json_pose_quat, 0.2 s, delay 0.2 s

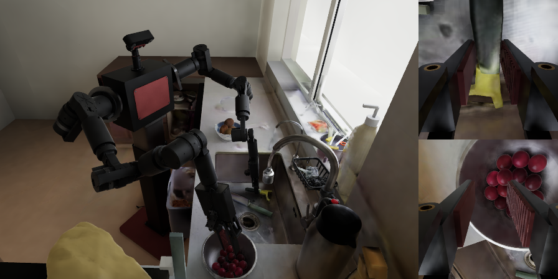R 732 -422 129, 34 -2 -94, -94 0 -34, 31. L 590 135 -183, 16 7 -98, -38 92 0, 24. Camera 929 -826 824, -46 68 -57, 83 56 0
{"right": {"position": [0.732, -0.422, 0.129], "rotation": [0.115, -0.696, 0.696, -0.130], "gripper": 0.031}, "left": {"position": [0.590, 0.135, -0.183], "rotation": [0.085, -0.196, 0.977, 0.017], "gripper": 0.024}}

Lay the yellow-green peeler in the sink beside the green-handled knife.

{"right": {"rotation": [0.116, -0.696, 0.697, -0.130], "gripper": 0.034}, "left": {"position": [0.591, 0.132, -0.194], "rotation": [0.087, -0.195, 0.977, 0.013], "gripper": 0.017}}
